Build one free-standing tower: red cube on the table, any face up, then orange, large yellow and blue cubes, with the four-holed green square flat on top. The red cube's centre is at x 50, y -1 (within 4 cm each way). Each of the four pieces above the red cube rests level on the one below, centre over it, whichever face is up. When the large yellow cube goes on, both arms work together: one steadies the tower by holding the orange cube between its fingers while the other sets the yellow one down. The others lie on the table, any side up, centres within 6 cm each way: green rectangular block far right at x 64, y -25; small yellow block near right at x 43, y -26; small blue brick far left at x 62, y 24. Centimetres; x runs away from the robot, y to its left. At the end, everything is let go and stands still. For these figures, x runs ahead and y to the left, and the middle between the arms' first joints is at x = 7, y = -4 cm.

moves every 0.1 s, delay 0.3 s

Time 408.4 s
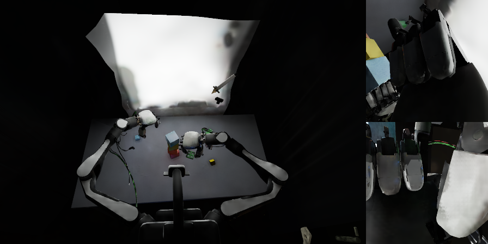C558 R515768363477580445593503464041 L455776404541582460569500572079

R487482510501497500490
R488484511501497499490
R485482514
R480476520
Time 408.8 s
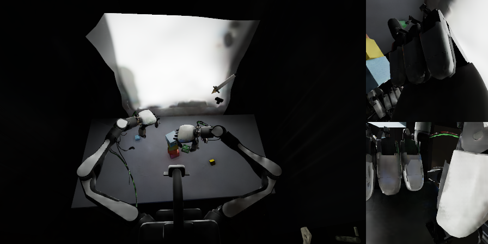C558 R508759368477581446594503466041 L455776404541582460569500572079

R486484512
R486488513500498498490
R483488518500499497490
R480485521
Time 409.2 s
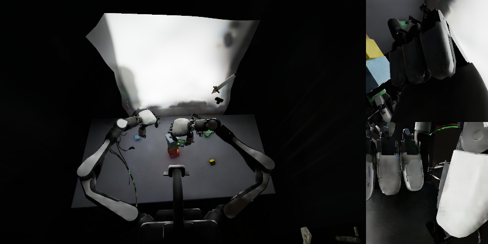C558 R501752374478581446594503467041 L455776404541582461569500572079

R486489512
R490501509500499498490
R492508509
R493510509500500498490
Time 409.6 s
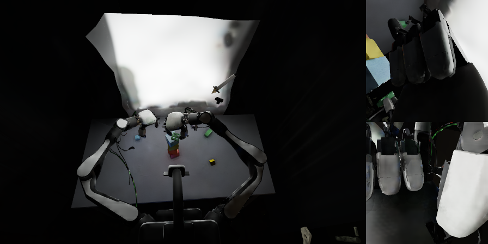C558 R494748380480583448594502467041 L455776404541582461569500572079

R494508508
R498504504
R501505501
R503507499
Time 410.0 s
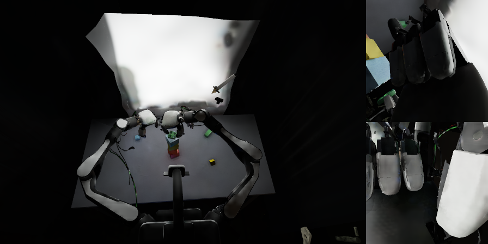C558 R490750384481583448594501467041 L455776404541582461569500572079

R503508499
R504508499
R504507499500499499490
R504507499
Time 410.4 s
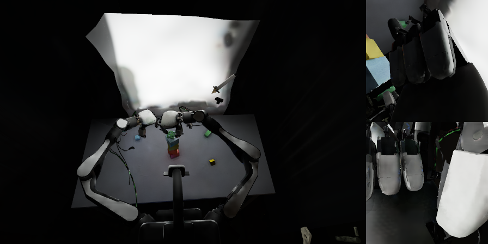C558 R489753385481584448594501467041 L455776404541582461569500572079

R503504499
R503501498
R504500498
R504500498
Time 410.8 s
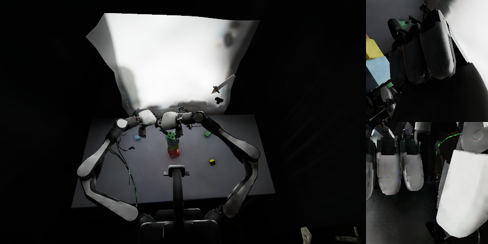C558 R489756385482584449594500467041 L455776404541582461569500572079

R504500498
R504500498
R503500499
R502500499
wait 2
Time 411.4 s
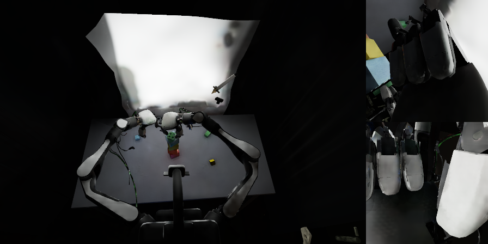C558 R489756385482584449594500467040 L455776404541582461569500572079

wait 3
R501500503
R503501506
R502501505500501500520
R501502504500501499520
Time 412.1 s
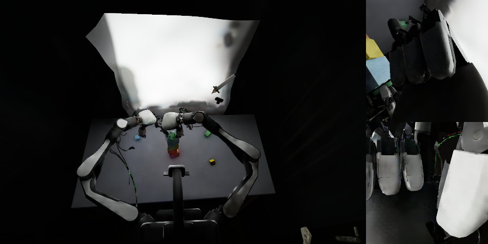C558 R490756385482584448595500467040 L455776404541582461569500572079

R500501502500500499516
R500501501500500500510
R499501500500500500507
R500501501500501500505
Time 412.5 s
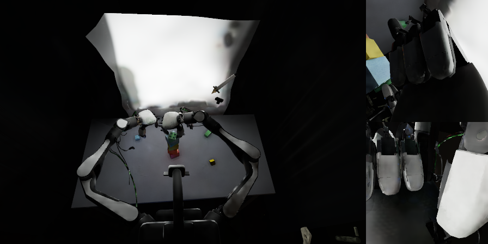C558 R490756386482584448595500467046 L455776404541582461569500572079

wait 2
R500489500
R499478500
R490469506501499501516
R483467510501499500516
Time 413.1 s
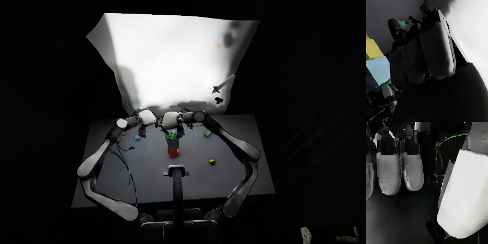C558 R490756386482583448594499467050 L455776404541582461569500572079

R477473512500500500516
R475478513500499500511
R484488509500500500508
R493496504500500500506
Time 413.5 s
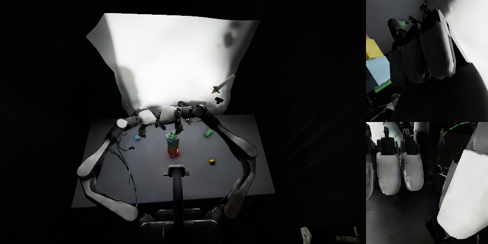C558 R486745388482583448594500467059 L455776404541582461569500572079

R499500501500500500505
R501500501500500500505
hold
hold
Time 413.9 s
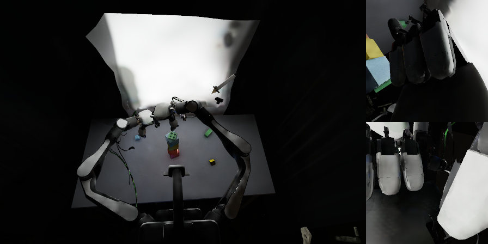C558 R481741390482583448595500468064 L455776404541582461569500572079

hold
hold
hold
hold
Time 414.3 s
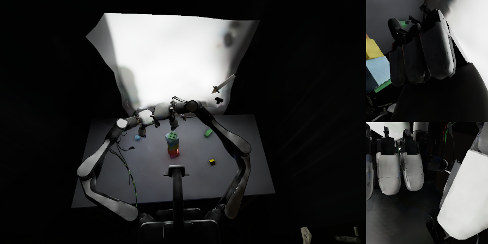C558 R481741390482583448595500467064 L455776404541582461569500572079

hold
hold
hold
hold
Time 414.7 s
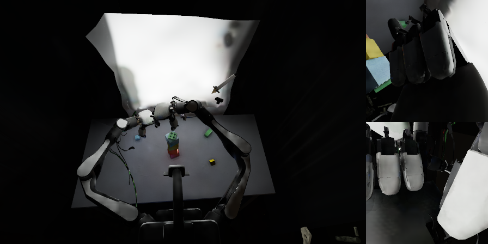C558 R481741390482583448595500468065 L455776404541582461569500572079

hold
hold
hold
hold
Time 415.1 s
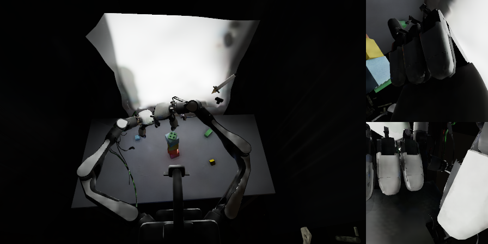C558 R481741390482583448595500468065 L455776404541582461569500572079

done
